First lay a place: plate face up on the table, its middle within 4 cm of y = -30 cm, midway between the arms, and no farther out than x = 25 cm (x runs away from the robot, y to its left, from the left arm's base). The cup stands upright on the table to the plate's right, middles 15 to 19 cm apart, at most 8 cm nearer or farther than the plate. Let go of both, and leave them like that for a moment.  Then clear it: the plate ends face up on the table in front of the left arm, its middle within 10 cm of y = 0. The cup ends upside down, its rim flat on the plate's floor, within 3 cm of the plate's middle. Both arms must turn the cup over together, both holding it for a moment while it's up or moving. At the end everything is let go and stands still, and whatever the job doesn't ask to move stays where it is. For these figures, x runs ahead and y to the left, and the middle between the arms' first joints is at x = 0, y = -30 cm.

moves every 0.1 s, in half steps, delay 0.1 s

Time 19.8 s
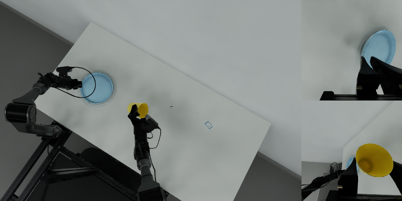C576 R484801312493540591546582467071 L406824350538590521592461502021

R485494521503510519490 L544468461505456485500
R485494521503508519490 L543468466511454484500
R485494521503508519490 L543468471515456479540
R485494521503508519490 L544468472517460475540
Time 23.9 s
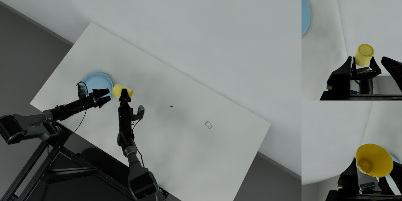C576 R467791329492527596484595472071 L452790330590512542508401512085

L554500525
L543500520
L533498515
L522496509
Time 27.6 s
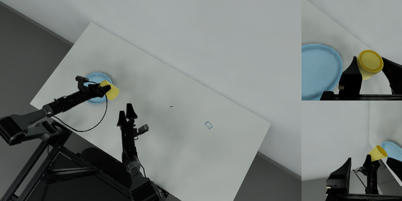C576 R469787310489507599459591489099 L443800343572545552568440458060

R503498479 L446548520528504541490
R504498481 L446548520527504542490
R504500483 L448548519526506541490
R501500487 L450546517523506540490
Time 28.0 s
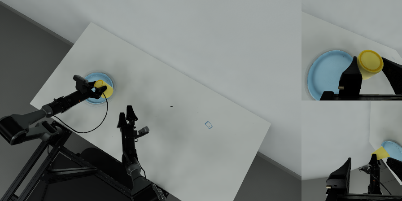C576 R470785308489506599459591490099 L435807346564551558577467445060

R501502490 L455542514521506537490
R499506491 L458538512520506532490
R499508491 L461534510516500525490
R499510491 L466528510512498519490
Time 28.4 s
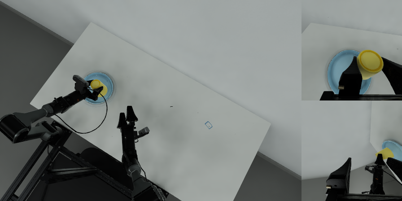C576 R470785308489506599459591490099 L431812348557555561578486439060

R500510493 L470524509510496512490
R500510493 L476520508508496509490
R499508494 L478518507507496507490
R500504496 L478516507505494508490
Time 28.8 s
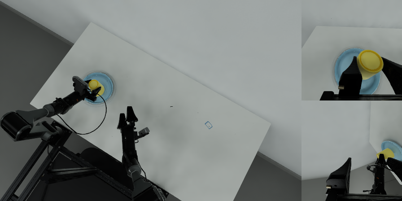C576 R470785307489507599459591489099 L428815349553555564579495439060

L479516504504496507490
L479516504504496507490
L484514501503496505490
L487508501
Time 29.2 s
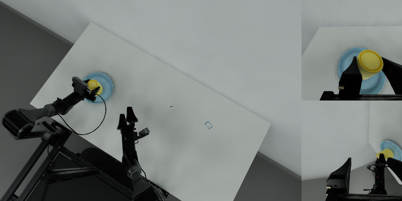C576 R470786307489508599459591488099 L426817350550555566580500440060

L490506499
L493506497
L493506497
L495506496
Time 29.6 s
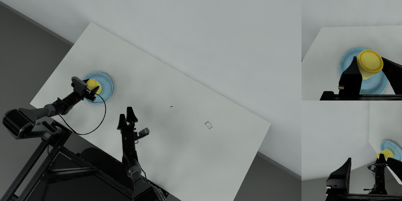C576 R470786307489508599459591488099 L425817350549555567581500441060

L495504496
L496502498
hold
hold
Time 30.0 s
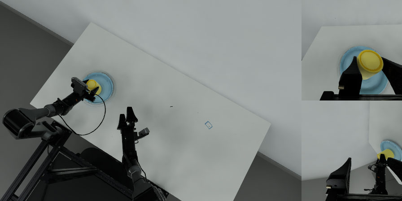C576 R470786307489508599459591488099 L424818350549556567581501441060

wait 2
L507506503
L510514505503500498490
L513518509
L513518509504500500490
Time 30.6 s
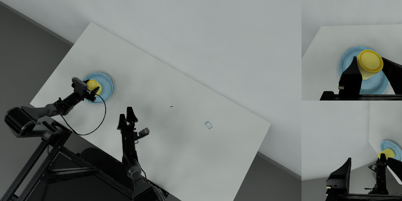C576 R470786307489508599459591488099 L425819351549555568581500441060

L510514505
L507508503
L504506502503500501531
L503506501501500502531
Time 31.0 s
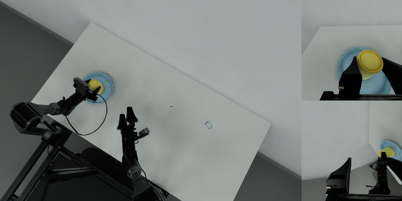C576 R470786307489508599459591488099 L426821351550553569581501441069

L500498496503500501520
L495492492
L487474482503502498500
L482456476507502496500
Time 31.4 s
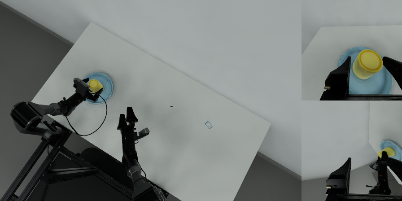C576 R470786307489508599459591488099 L426819351550551570581501441089

L477448467507502496500
L474444462508500497500
L475450464506500499500
L477460467504500500500
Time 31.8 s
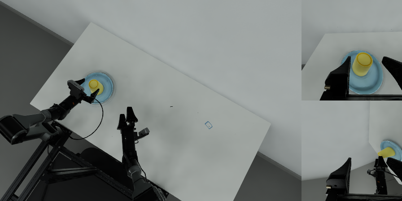C576 R470786307489508599459591488099 L422808346552544573581501441089

L486480478
L493496485
L497504492
L499506494
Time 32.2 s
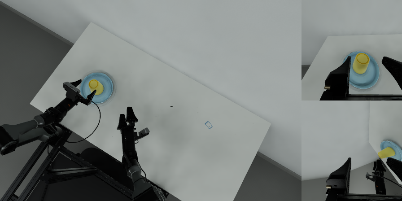C576 R470786307489508599459591488099 L421805344552542574581501442089

L501506494
L500504496
L500504496
hold
